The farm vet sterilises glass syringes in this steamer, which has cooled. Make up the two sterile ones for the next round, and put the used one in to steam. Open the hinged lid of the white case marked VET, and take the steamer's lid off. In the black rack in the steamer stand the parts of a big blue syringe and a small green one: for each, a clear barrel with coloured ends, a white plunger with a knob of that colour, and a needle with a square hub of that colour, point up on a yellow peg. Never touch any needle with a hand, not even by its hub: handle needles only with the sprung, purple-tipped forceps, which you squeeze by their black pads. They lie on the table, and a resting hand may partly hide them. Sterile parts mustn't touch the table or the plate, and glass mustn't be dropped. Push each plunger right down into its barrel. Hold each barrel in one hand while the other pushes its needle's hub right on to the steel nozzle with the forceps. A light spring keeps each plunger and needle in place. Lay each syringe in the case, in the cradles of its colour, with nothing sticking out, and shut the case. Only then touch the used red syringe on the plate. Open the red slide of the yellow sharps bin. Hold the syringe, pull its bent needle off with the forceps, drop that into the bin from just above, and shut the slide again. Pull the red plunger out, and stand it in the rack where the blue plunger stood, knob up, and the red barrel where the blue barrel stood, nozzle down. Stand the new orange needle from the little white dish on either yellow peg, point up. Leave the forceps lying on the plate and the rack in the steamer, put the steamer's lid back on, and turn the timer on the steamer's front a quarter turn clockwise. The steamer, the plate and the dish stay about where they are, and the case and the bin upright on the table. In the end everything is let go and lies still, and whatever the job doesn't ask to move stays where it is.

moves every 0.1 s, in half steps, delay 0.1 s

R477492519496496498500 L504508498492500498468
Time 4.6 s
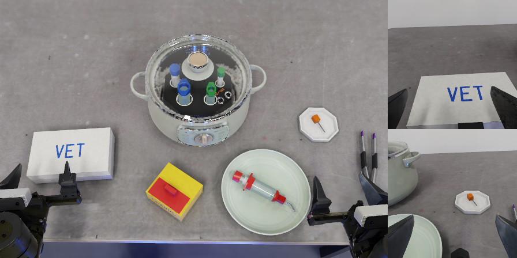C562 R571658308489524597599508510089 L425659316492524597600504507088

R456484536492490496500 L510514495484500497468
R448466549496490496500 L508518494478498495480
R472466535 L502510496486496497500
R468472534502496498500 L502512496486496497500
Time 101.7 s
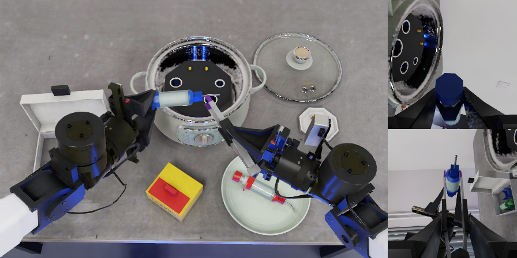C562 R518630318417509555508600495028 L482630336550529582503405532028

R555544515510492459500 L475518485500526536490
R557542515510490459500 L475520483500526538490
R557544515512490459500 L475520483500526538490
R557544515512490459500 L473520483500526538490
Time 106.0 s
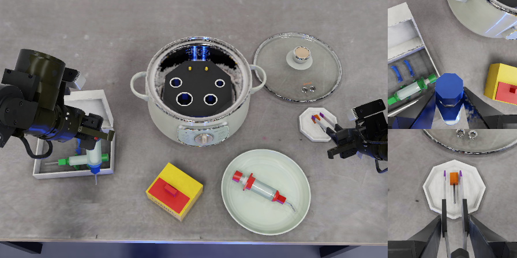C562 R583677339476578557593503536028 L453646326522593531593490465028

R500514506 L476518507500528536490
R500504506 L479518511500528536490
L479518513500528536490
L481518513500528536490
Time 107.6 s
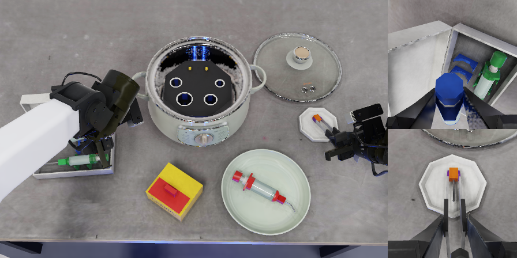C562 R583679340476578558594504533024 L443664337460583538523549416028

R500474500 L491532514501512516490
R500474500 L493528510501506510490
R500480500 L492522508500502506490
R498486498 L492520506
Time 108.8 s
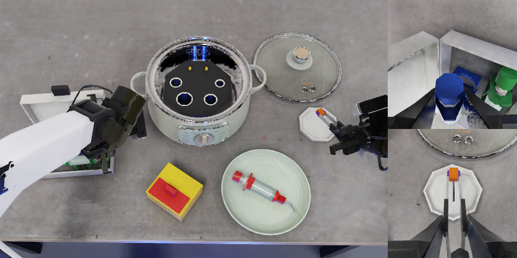C562 R583672340476578558594504533024 L442675340457581540515550415028

L496502500
L496502498
L496500498
L494500500
L494502498
L496500498
L496500498
L496500500
L496500500
L496500498
L496500498
L496500500
L496500500
L496500498
L496500498
L496500500
L496500500
L496500498
L496500498
L496500500
L496500500
L496500498
L496500498
R490482505493510510500 L496508500
R480466509487522521500 L496518500
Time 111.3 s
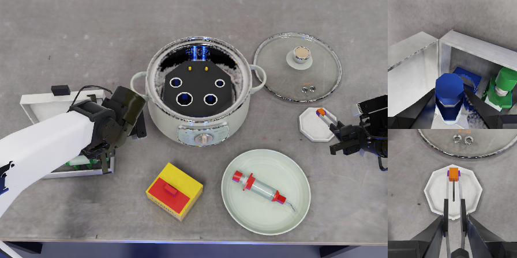C562 R583671340476578558594505533024 L442675340457581540515550415028

R475458511483530527500 L496524498
R474462507479532529500 L494524498
R474464507477532527500 L496522500
R472468509477532527500 L496522502
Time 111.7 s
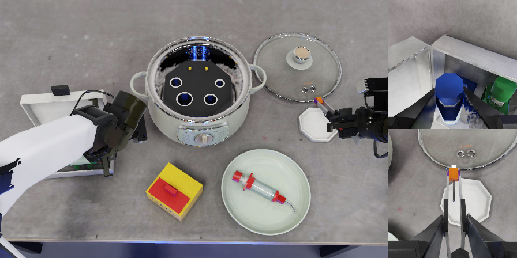C562 R578662343473579555596522516024 L442679340457581540515550415028

R470472510477532527500 L496514500
R470470510477534527500 L496506500
R470470510477534527500 L496502500
R471470512477534527500 L496502500
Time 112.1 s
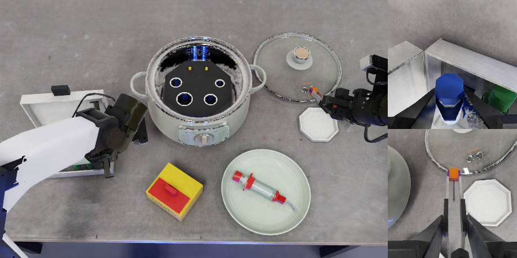C562 R571655345469580551592539495024 L442681340457581540515550415028

R471472512477532527500 L496502500502498502514
R469472514479532529500 L496502500502498502509
R467472514479532529500 L496502498500498502505
R465472514479532529500 L498502498
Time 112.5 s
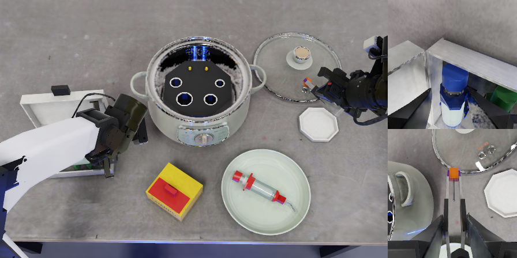C562 R564647349464580548578554470024 L441681340456580541515551415037

R463472514477532527500 L502494492
R465474514477532527500 L507484488
R465476516477532527500 L511478485
R465476516479532527500 L511474485
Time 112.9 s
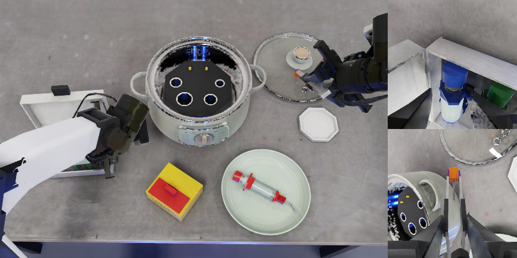C562 R557640352459578546560562449024 L443679339456580541514551415036

R463478516479532527500 L511458485
R463478518479532529500 L509440484
R461478520477532529500 L501444490500486492500
R461480520477530527500 L494456494499472484500
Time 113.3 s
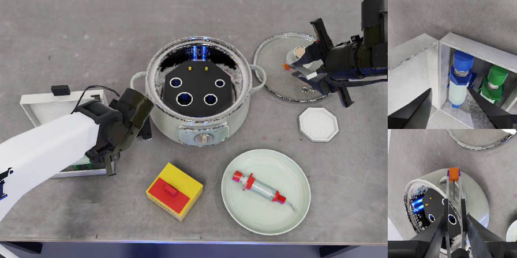C562 R549634356453576546537564433024 L445669338456580541517552416036

R461482520477530527500 L490466497499464478500
R461484520477532527500 L492468496501464476500
R461486520477532527500 L492472498499464476500
R459486522479532527500 L492470500499464476500
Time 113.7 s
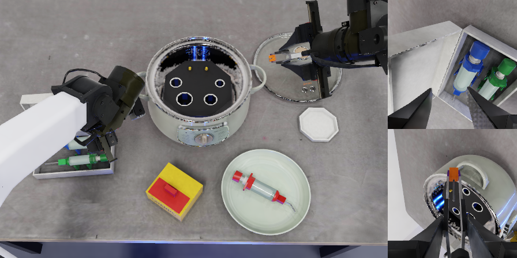C562 R542630359449573546516560422024 L443662339459584534539550423036

R459488524479532527500 L490470503499462476500
R457488526479532527500 L490472503501462476500
R457492528479532527500 L488474503501462476500
R455496528479532525500 L488474505499464474500
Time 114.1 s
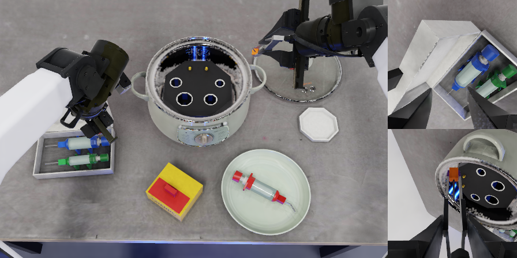C562 R532626363444568547488549414024 L441654342466590527565543438036

R455504530479534525500 L488474509499464474519
R457508530479534525500 L488474509499464476519
R459516530481534527500 L487476511499464476511
R461522530481534527500 L485478513499462474500
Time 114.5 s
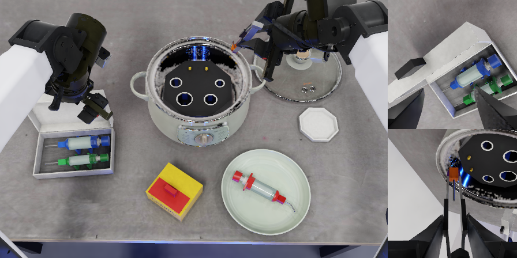C562 R523625367442564549464534413024 L438648345474594522583533455054

R465532530481534527500 L485482515499462474500
R469540528479534527500 L485484515501464476500
R473546525479534527500 L483488517501464476500
R477550523479534527500 L481490521501464474500
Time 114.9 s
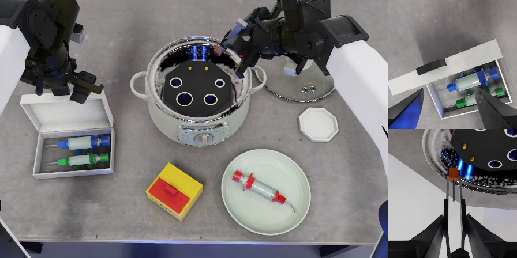C562 R517630371441561553446519418024 L434644349483597520594522474054

R485552519483528521500 L485500519499468476500
R493550514489522517500 L489504515499474480500
R499544512493516512500 L495506510497480484500
R499532512494514508500 L494504508497484488500
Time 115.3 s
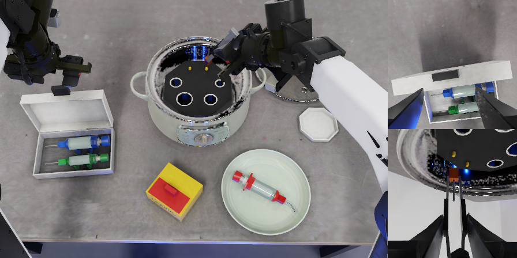C562 R514640373441559556432502427024 L430643354492598519599509494054

R499516510498508504500 L496512506497486490500
R500512506 L498516504500488492500
R502512506 L498518506500490492500
R502514504 L498518506500490492500
